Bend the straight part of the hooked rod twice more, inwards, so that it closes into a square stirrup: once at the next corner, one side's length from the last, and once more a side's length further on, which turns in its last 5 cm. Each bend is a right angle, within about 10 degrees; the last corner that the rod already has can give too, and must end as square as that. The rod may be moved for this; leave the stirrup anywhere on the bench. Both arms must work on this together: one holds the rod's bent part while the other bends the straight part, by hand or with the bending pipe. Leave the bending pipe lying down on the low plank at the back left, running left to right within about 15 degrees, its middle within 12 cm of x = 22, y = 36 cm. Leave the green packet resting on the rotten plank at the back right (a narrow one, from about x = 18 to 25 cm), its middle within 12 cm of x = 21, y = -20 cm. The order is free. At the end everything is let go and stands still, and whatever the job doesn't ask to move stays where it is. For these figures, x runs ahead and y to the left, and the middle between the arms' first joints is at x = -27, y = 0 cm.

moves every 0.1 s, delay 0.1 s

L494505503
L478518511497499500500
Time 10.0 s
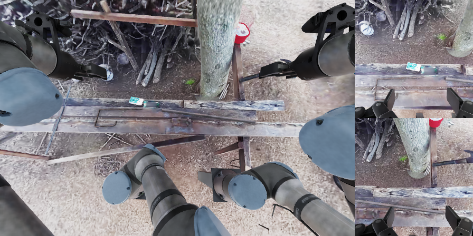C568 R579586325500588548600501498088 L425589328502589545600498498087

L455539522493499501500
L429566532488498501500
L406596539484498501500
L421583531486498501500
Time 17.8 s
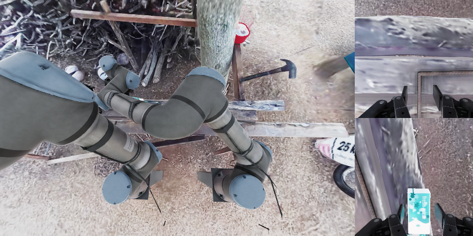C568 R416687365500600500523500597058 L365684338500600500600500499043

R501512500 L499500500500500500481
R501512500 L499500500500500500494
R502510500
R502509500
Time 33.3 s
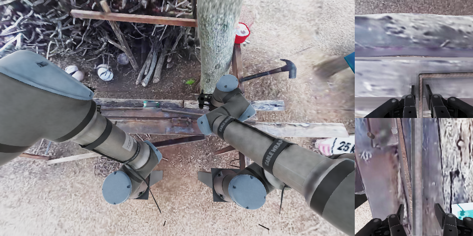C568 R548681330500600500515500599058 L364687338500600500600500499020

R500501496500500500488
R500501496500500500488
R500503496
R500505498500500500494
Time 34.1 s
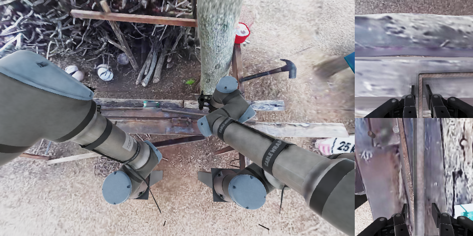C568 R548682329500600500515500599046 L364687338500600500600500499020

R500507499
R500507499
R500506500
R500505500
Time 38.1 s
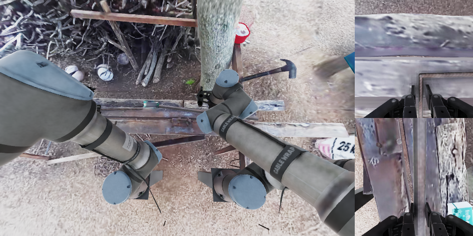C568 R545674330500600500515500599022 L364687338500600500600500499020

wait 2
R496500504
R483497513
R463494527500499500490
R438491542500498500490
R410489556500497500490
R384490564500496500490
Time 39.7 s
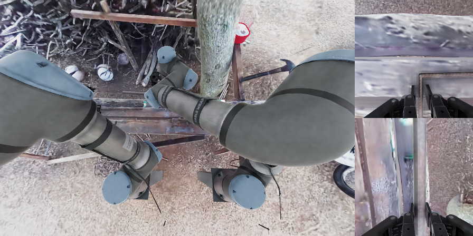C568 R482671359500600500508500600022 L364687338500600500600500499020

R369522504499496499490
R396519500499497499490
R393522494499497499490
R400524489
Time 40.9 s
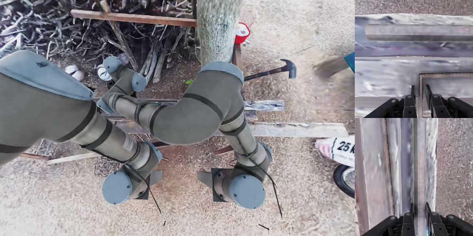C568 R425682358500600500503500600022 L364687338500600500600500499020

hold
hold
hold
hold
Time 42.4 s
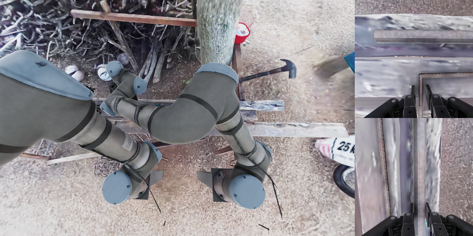C568 R425688358500600500503500600022 L364687338501600500600499499020

R500509500
R500508501
R500508500
R500507500
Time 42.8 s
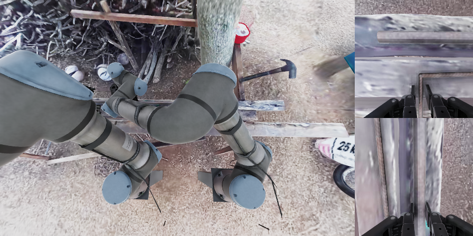C568 R425690358500600500503500600022 L364687338501600501600499499020

R501507500
R501506500
R501506500
R500505501
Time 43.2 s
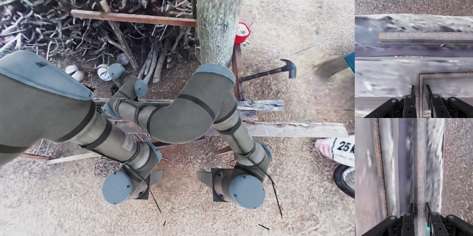C568 R425692358500600500503500600022 L364687338501600500600499499020

R500505501
R500505501
R500505501
R500504500
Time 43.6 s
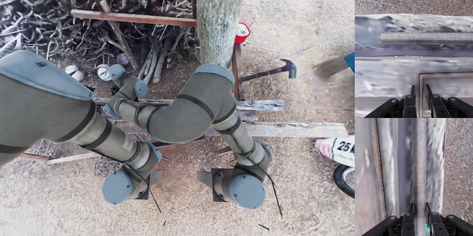C568 R425693358500600500503500600022 L364687338501600500600499499020

R500504500
R501504500
R501505500
R500505500
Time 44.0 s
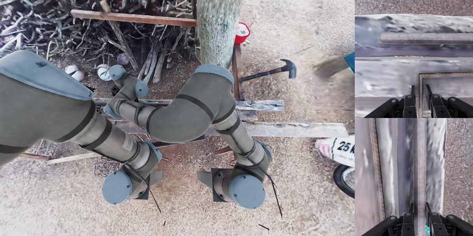C568 R425694358500600500503500600022 L364687338501600500600499499020

R500504501
R500503501
hold
hold
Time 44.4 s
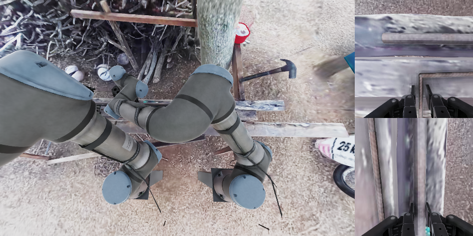C568 R425695358500600500503500600022 L364687338501600500600499499020

hold
R500501500500499500516 L500500500500500500479
R500501500500499500516 L500500500500500500479
R501501500500499500516 L500500500500500500479
R501501500500500500516
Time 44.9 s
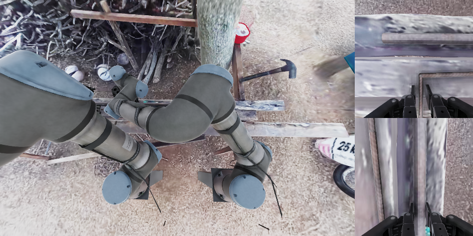C568 R425695358500600500503500600022 L364687338501600500600499499015

R501495500500500500515 L500500500500500500490
R501489500 L500500500500500500491
R501483500 L500500500500500500492
R500481500 L500500500500500500492
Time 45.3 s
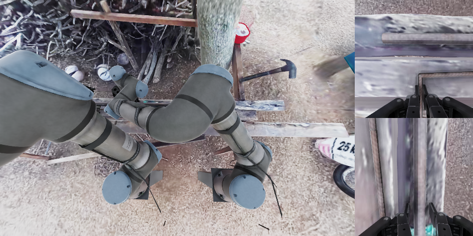C568 R425695358500600500503500600038 L364687338501600500600499499008

R502478501
R503477501
R505477501
R506477502
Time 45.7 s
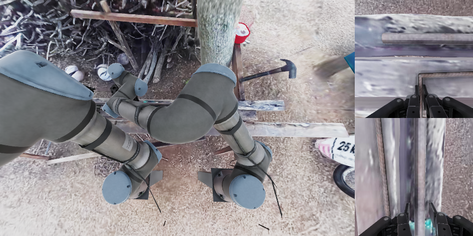C568 R425690358500600500503500600037 L364687338501600500600499499008

R507478502
R506483501
R508487501500497500500 L501500502499497500492
R510491501500495500500 L502499503499494500492
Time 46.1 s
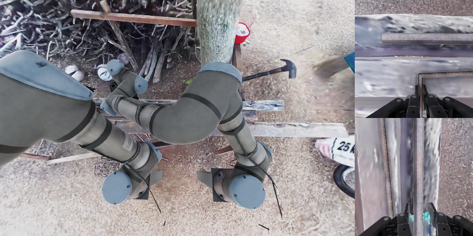C568 R427686358500600500503500600037 L364687338501600500600499499008

R512493501500493500500 L502499504499492500492
R512494501500492500500 L502499503499492501492
R512496501500491500500 L502499504499491501492
R511497501500491500500 L502500504499491500492
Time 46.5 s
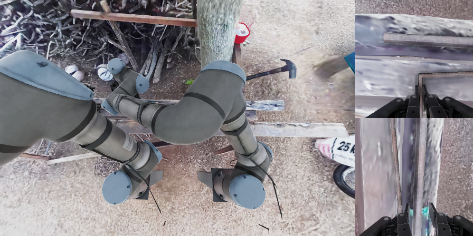C568 R429684358500600500497500600037 L365686339501600500600499505008

R510498501500491500500 L502500504500491500492
R509499501500491500500 L502500504500491500492
R507499501500493500500 L502500503500493500492
R505500501500494500500 L501500502500495500492
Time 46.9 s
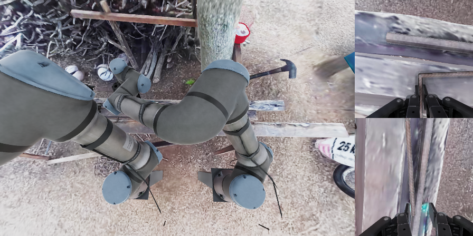C568 R431684358501600500490500599037 L365686340500600500599500512008

R503502501500494500500
R502502501500495500500
R501503501500496501500
R501503501
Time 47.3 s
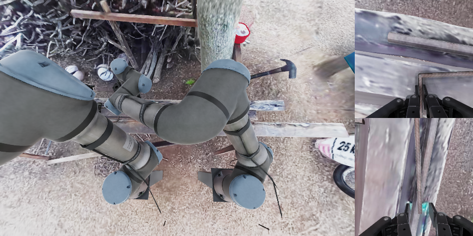C568 R432685358500600500485500599037 L366686340500600500599500515008

R501504500
R501505500
R501505500
R501505500
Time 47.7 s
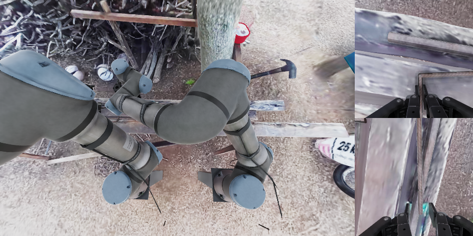C568 R432685358500600500483500599037 L366686340500600500599500516008

R501505500
R501505500
R501505500
R501505500
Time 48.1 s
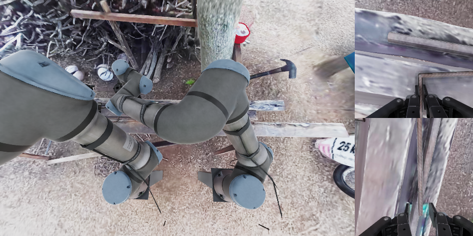C568 R432686358500600500483500599037 L366686340500600500599500515008

R501505500
R501505500
R501504500
R501503500
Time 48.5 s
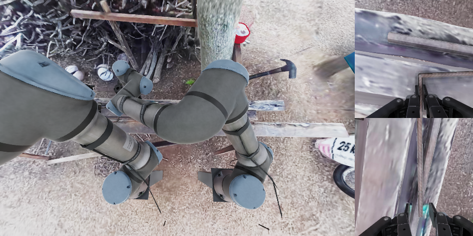C568 R432687358500600500483500599037 L366686340500600500599500515008

R501502500
R501502500
hold
hold
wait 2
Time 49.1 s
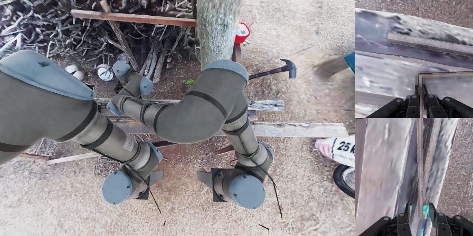C568 R432688358500600500483500599037 L366686340500600500599500515008

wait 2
R500499500500500500463
R500499500500500500463
R500499500500500500463
hold
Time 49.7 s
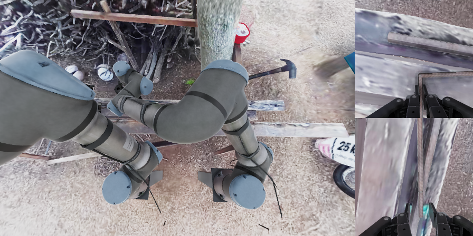C568 R433688358500600500483500599033 L366686340500600500599500515008

R500498500500500500472
R500497500500500500487
R505495499500506500492 L506498501
R510493498500513500492 L511496501
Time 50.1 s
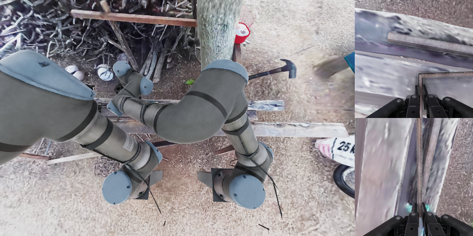C568 R433688358500600500483500599009 L366686340500600500599500515008

R513492497501517500492 L514495501
R517493496501522500492 L518496501
R519494495501525500492 L520497501
R517496495501522500492 L518498501
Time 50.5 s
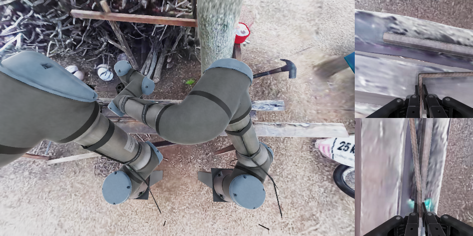C568 R436687357500600500496500600009 L368685340500600500599500515008

R518497495500524500492 L520499501
R519497494500526500492 L521499501
R516498495500522500492 L518499501
R517498495500524501492 L520499501
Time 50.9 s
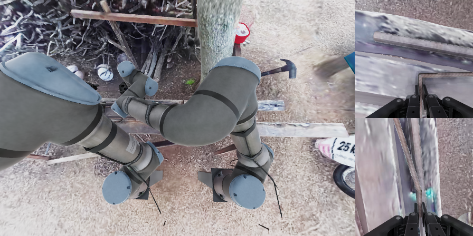C568 R440687356501600500516500599009 L373685340500600500599500515008

R518498494500526501492 L521500501
R515498495500522501492 L518500501
R516498495501524501492 L519500501
R516498495501526500492 L520500501
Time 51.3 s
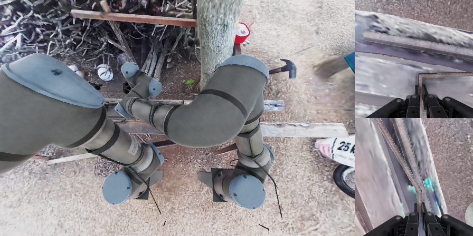C568 R445687354501600500535500594009 L378685341500600500599500515008

R514498496501522500492 L518500501
R515498496501524500492 L519500501
R516498495500526500492 L521499502
R513498496500522501492 L518499501
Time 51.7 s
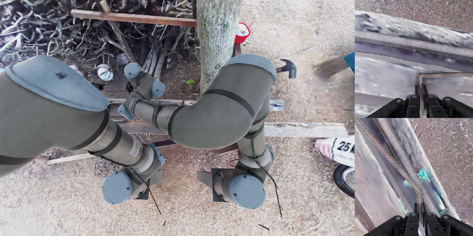C568 R448687353501600500553500585009 L382685341500600500599500515008

R514498496500524501492 L519499501
R514498496500525501492 L520500501500501500492
R512498497500522500492 L518500501
R513498497500524500492 L519500501
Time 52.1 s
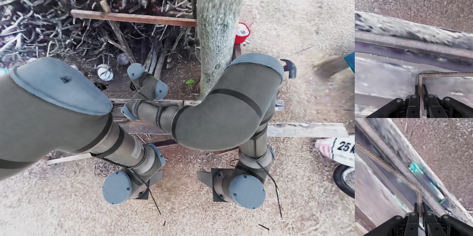C568 R452687352501600500569500573009 L387685341500600500599500515008

R513498497501524500492 L519500501
R512498497501523500492 L518500501
R512498498501522501492 L518500501
R511498498501521501492 L517499501
